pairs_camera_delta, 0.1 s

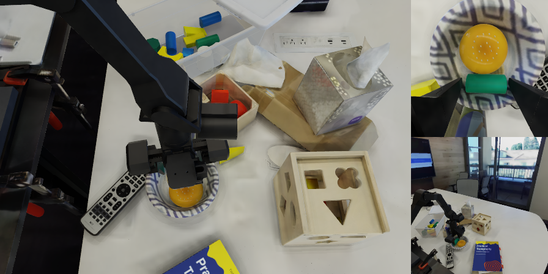R -52 62 612, 0 52 85, -98 16 -9, 70. Camera 614, 0 -46 -89

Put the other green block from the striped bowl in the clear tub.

position x=+0 y=+2 z=+8 rotation rx=+0.0 ry=+0.0 rz=-0.1 grip=+1
